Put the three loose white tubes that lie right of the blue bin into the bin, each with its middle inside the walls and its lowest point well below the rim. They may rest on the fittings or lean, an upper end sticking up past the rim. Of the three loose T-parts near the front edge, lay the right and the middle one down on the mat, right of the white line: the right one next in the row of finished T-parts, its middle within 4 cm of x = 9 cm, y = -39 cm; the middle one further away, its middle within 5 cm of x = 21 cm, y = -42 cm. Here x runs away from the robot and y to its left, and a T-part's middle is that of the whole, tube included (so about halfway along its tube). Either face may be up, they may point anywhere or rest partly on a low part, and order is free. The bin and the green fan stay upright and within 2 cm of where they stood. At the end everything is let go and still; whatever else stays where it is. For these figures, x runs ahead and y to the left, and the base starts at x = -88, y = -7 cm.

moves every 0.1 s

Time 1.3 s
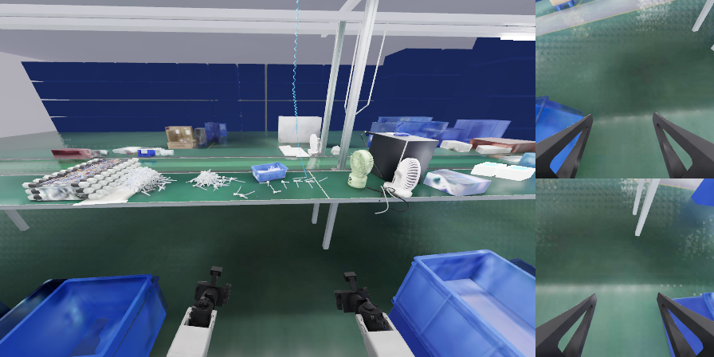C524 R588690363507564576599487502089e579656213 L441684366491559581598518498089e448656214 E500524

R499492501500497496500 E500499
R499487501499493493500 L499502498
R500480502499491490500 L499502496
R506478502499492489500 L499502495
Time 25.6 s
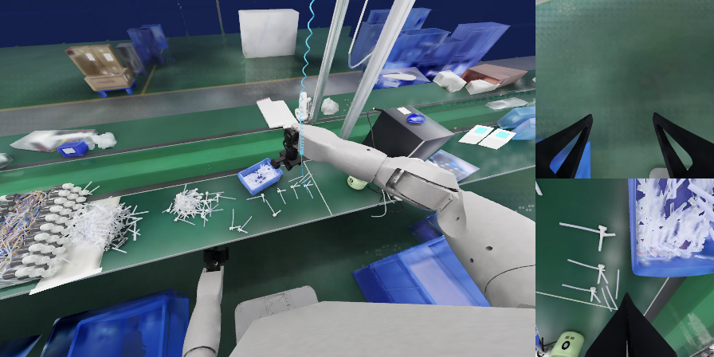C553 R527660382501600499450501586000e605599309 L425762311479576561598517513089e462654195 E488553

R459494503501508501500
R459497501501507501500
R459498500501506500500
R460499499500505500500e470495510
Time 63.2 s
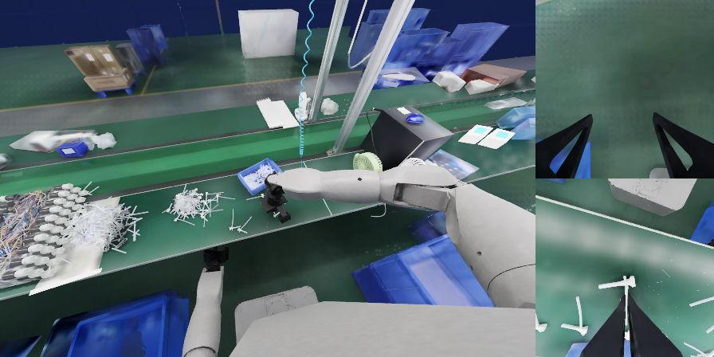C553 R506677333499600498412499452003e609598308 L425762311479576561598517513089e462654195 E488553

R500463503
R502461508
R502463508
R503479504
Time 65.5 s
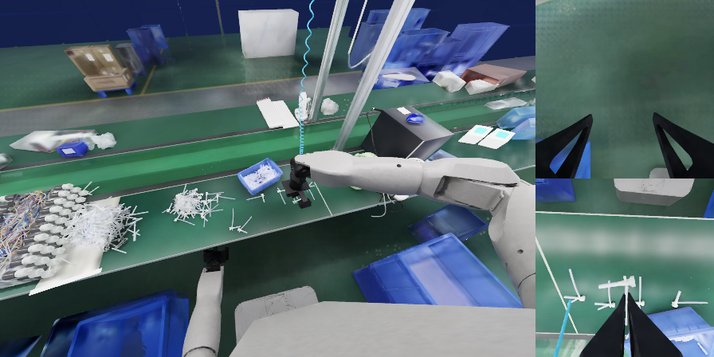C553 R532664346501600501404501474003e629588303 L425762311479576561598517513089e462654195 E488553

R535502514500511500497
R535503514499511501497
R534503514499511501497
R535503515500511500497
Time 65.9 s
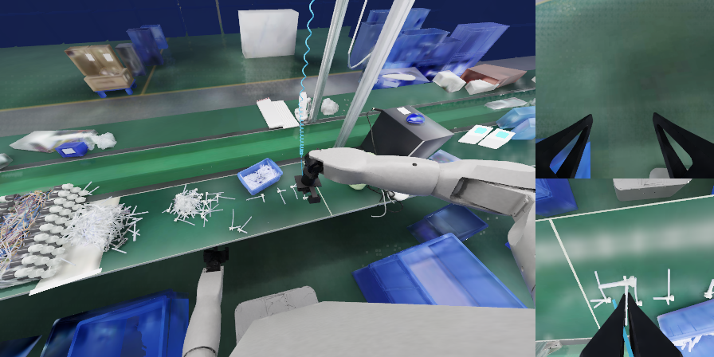C553 R545665351500600500401500488003e636586298 L425762311479576561598517513089e462654195 E488553

R534503514500511500497
R534502514500510500497
R534503514500510500497
R534502515500510500497
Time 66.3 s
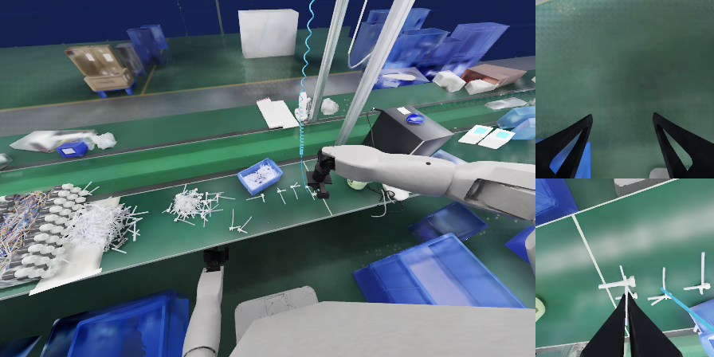C553 R558666357501600500400501503003e642584294 L425762311479576561598517513089e462654195 E488553

R534503514500509501497
R533504514500507501497
R533505513500507500497
R527510510500504500497
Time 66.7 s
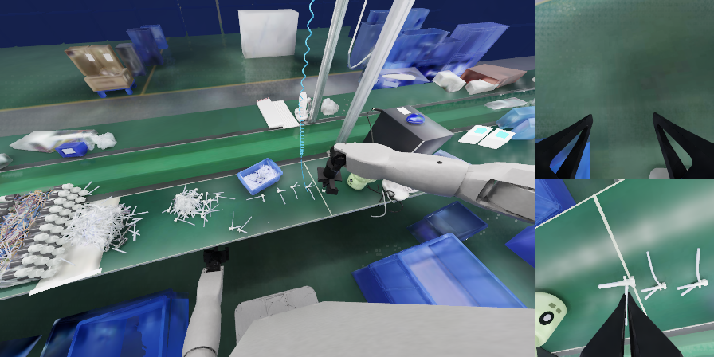C553 R571668362500600500401500513003e646582291 L425762311479576561598517513089e462654195 E488553

R520512508
R512510504
R508510503
R506511503
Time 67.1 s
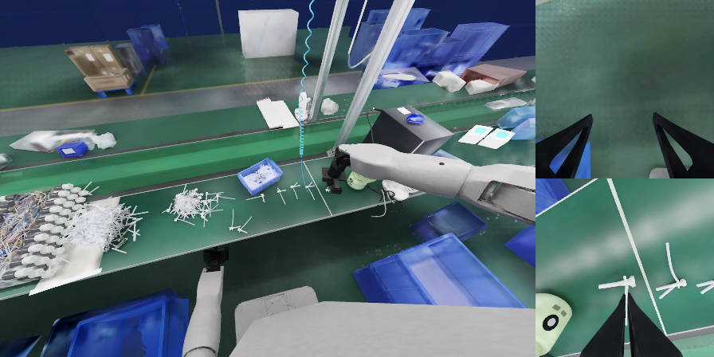C553 R577671365500600500401500514003e648582290 L425762311479576561598517513089e462654195 E488553

R505511502
R505511500
R502510500
R500509500
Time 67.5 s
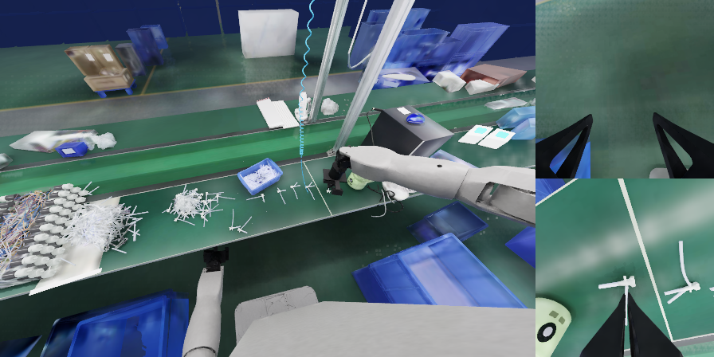C553 R579675365500600500401500514003e647583289 L425762311479576561598517513089e462654195 E488553

R499507500
R499507500
R500508500
R500505499500500500515
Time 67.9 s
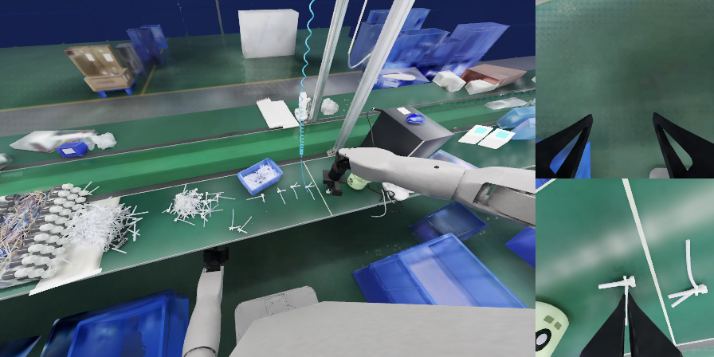C553 R579677366500600500401500514003e647584289 L425762311479576561598517513089e462654195 E488553

R499503498500500500515
R498501499500500500512
hold
hold
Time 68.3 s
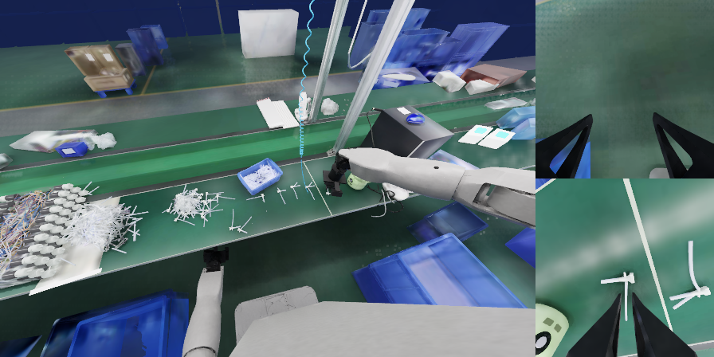C553 R580677365500600500401500515016e647584289 L425762311479576561598517513089e462654195 E488553

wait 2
R498491500
R498482500
R490475496
R484469496
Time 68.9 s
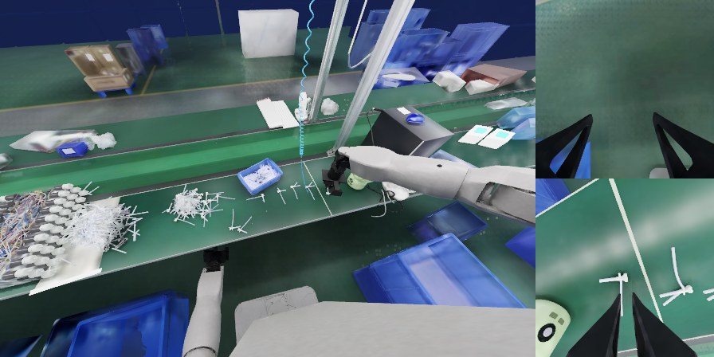C553 R576672363500600499401500514016e647583290 L425762311479576561598517513089e462654195 E488553

R475477492
R468488488501501501500
R466496486500503500500
R462500483499503500500
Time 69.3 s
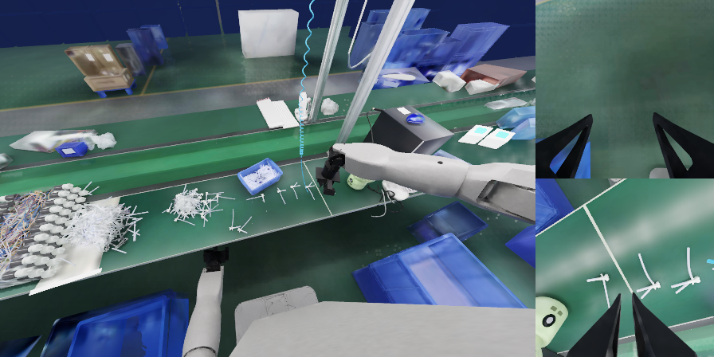C553 R567666360500600501402500518016e646582291 L425762311479576561598517513089e462654195 E488553

R462501483499504501500
R463500483500504501500
R465500484500505500500
R464500484500505500500
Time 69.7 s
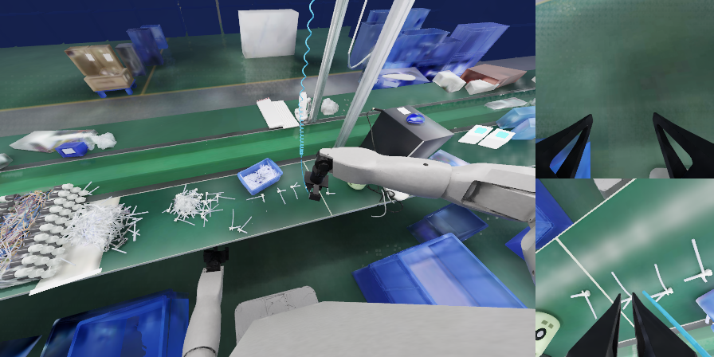C553 R552667354500600501403500526016e640586295 L425762311479576561598517513089e462654195 E488553

R463500484499505500500e482517507
R463500483499505501500e481518506
R463502481499505501500
R465502481499505500500
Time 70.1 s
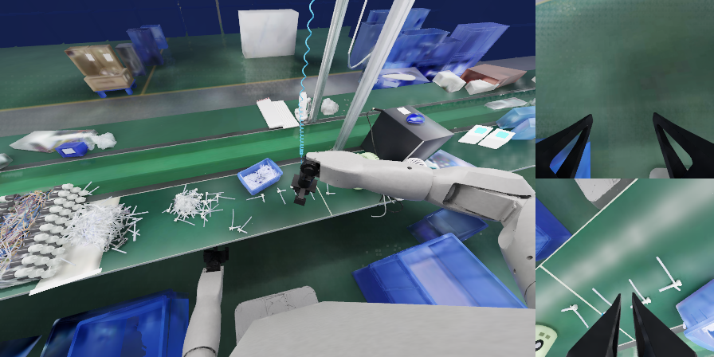C553 R538666348500600501406499534016e633592298 L425762311479576561598517513089e462654195 E488553

R464501483500506500505
R462500483500506501505
R463499483500506501500
R464500483499506500500
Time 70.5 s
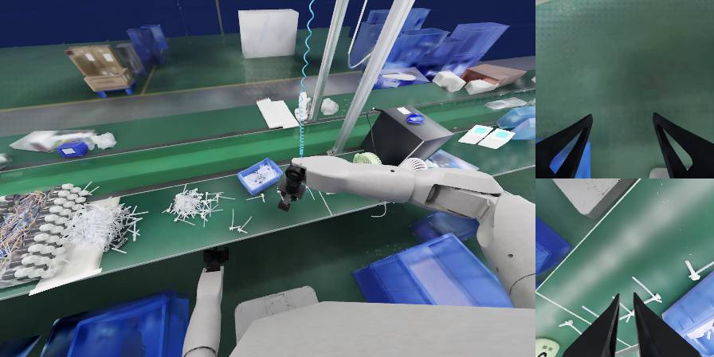C553 R526666342499600501409499542020e626596301 L425762311479576561598517513089e462654195 E488553

R464500483499505500500
R462499484500505500500
R463499484500506500500
R463499484500505500500
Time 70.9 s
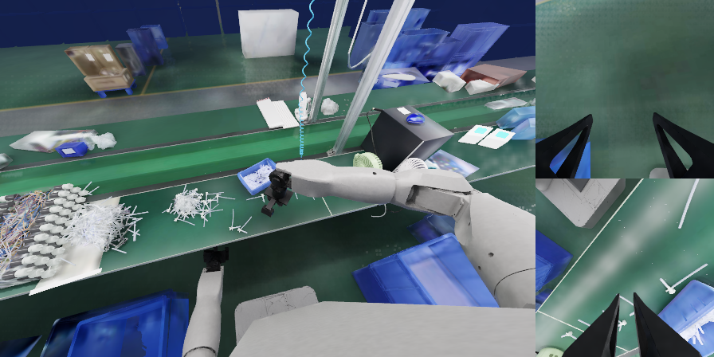C553 R510666335499600500414499551020e614600305 L425762311479576561598517513089e462654195 E488553

R464500484500505500500
R464500485500505501500e472502510
R465500484500505500505e472500511
R465499485500504500505
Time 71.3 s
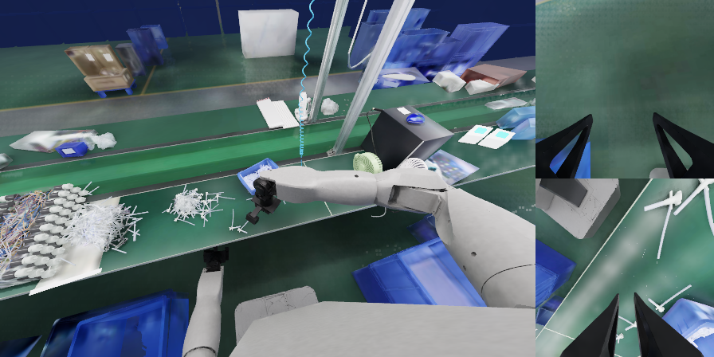C553 R498667328501600499418501558023e603602308 L425762311479576561598517513089e462654195 E488553

R464495489501504501500
R468497489501503501500
R481498493
R485499494500501500500e486493508
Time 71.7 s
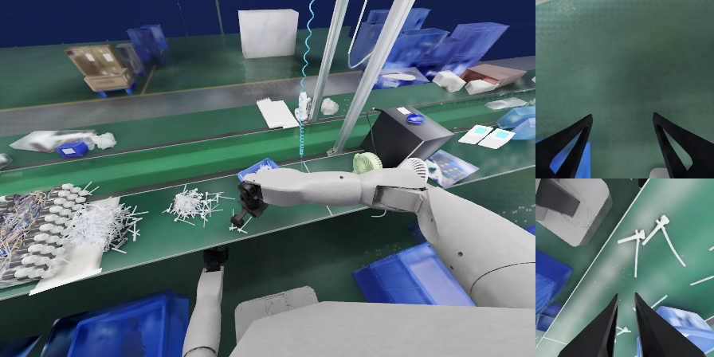C553 R486665324498600500420498560024e594604309 L425762311479576561598517513089e462654195 E488553

R485500495500502499500e485491509
R486497498
R484495499
R488497497
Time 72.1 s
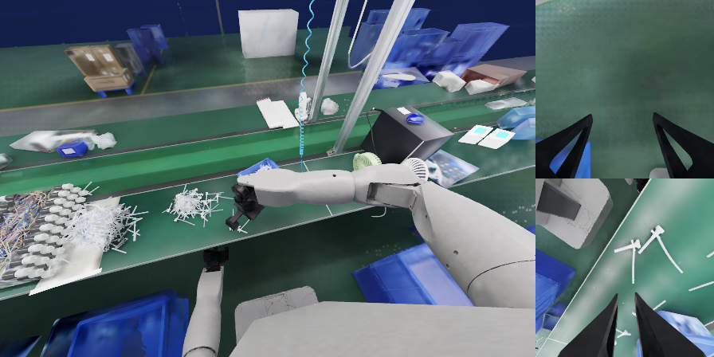C553 R482666322500600500422501562024e589602312 L425762311479576561598517513089e462654195 E488553

R491499497
R492499498
R495500500e496495504
R495500500e496494504
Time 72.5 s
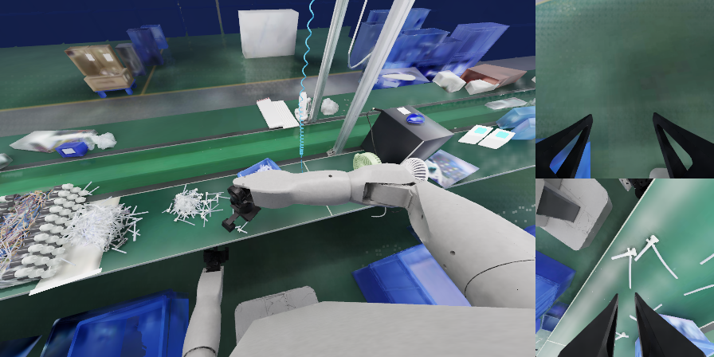C553 R480666320500600500421500562024e587602312 L425762311479576561598517513089e462654195 E488553

R494498500
R492497500
R494498499
R498499501
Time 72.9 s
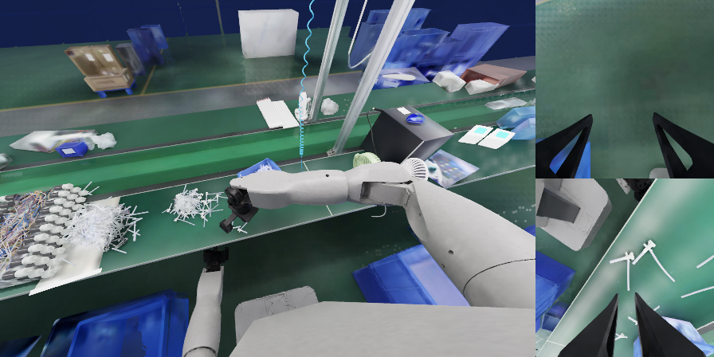C553 R478666319501600500421500562024e585601313 L425762311479576561598517513089e462654195 E488553

hold
R500500502
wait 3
R498506500
R496512498
R495521496500499500500
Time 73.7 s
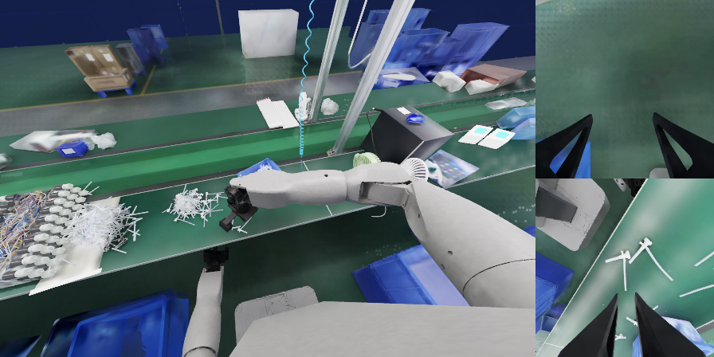C553 R477667321500600501422499562024e584601313 L425762311479576561598517513089e462654195 E488553

R494527492499498500500
R497526493
R499521495
R499514498
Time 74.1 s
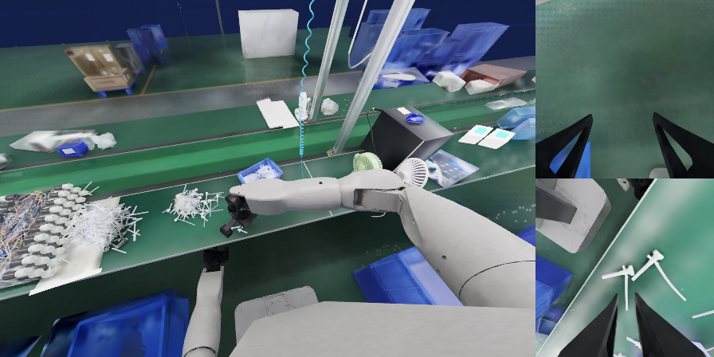C553 R476677319500600499421500561024e582606310 L425762311479576561598517513089e462654195 E488553

R499510500
R499508499e500510493
R500508499e500511493
R500507496499499500475
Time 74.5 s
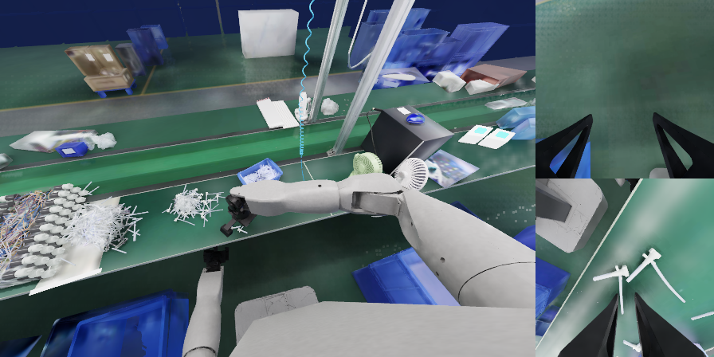C553 R475679320500600501421499561018e582609308 L425762311479576561598517513089e462654195 E488553

R501504496499499500475
R499502498500499501488
R500502498
R500502498
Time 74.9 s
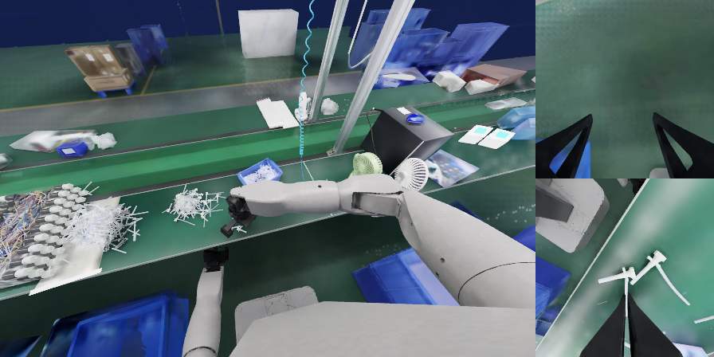C553 R475679320499600500421499561003e582609308 L425762311479576561598517513089e462654195 E488553

R500502498
R500502498
R501493498
R500484498
R500472500
R500463503
R500460507
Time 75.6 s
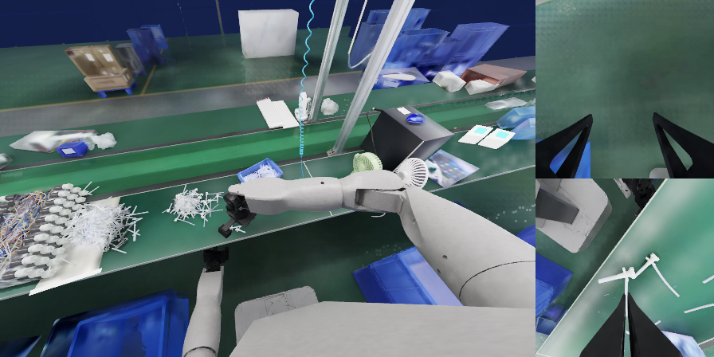C553 R475670318499600499420500560003e583606310 L425762311479576561598517513089e462654195 E488553

R499462507
R500479503
R500491502
Re500494503
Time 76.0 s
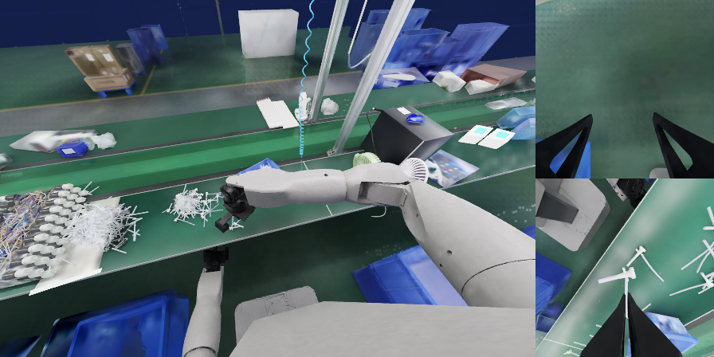C553 R474662319498600500420499560003e583602313 L425762311479576561598517513089e462654195 E488553

Re500495503
R502499502
R500497505
R500498503
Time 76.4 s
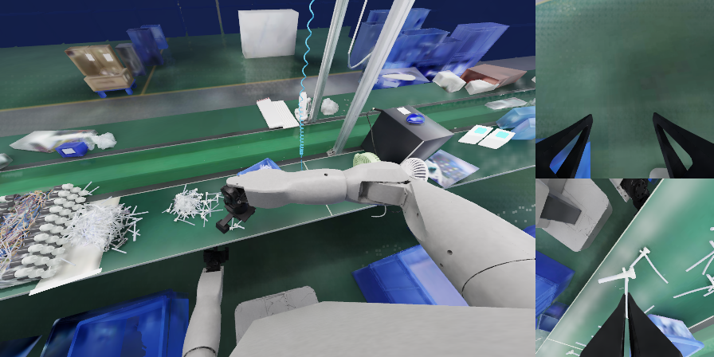C553 R475663318499600499420500560003e583601313 L425762311479576561598517513089e462654195 E488553

hold
hold
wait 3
R510501507
R520501515
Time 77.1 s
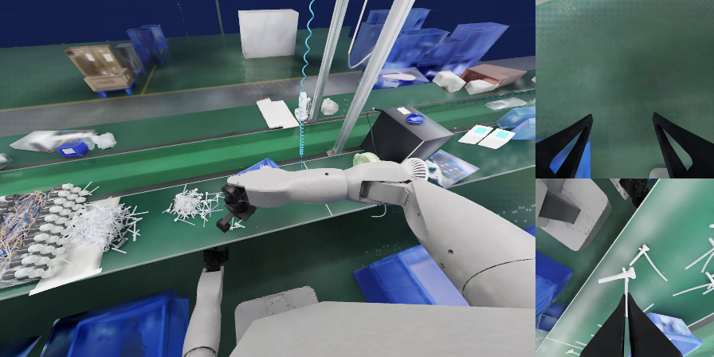C553 R477662320499600500420500560003e585600313 L425762311479576561598517513089e462654195 E488553

R529502522
R532502525
R531501525e526488501
R531502524e525487501
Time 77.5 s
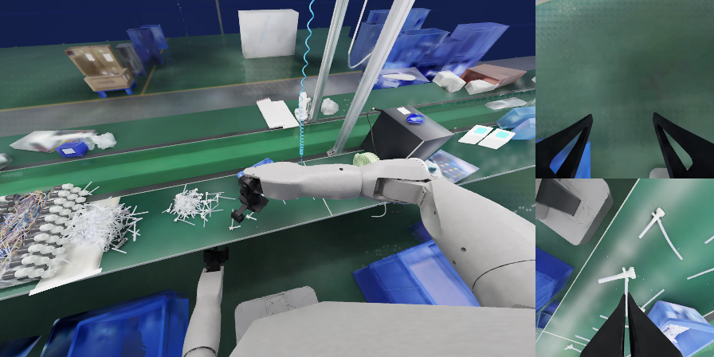C553 R488663329499600499420500560003e595598313 L425762311479576561598517513089e462654195 E488553

R531500526
R531501525
R531502524
R531503523
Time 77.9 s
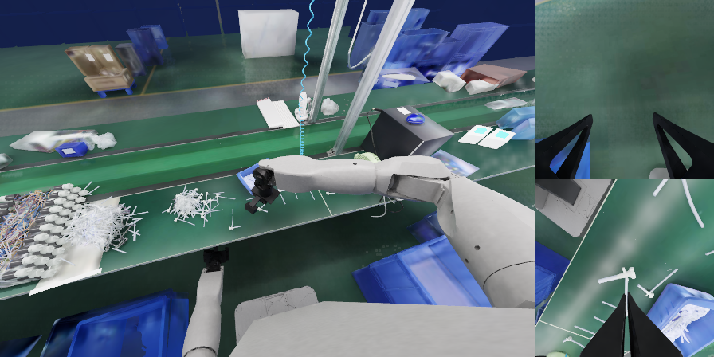C553 R500664338500600500420500560003e604594312 L425762311479576561598517513089e462654195 E488553

R531502524
R531501524
R531501524
R531501524500502500497
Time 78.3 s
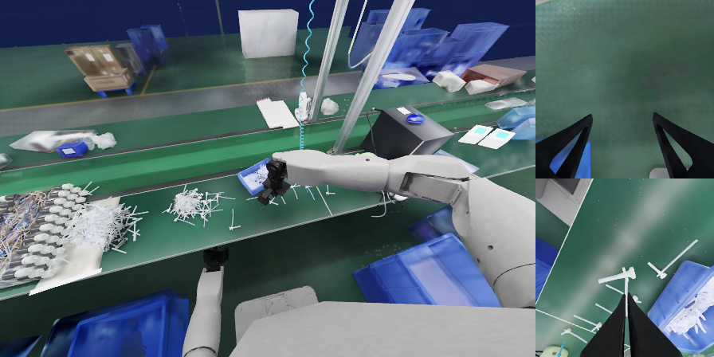C553 R510665346500600500420500560003e611592310 L425762311479576561598517513089e462654195 E488553

R531501524
R531502524
R531502524
R531501524
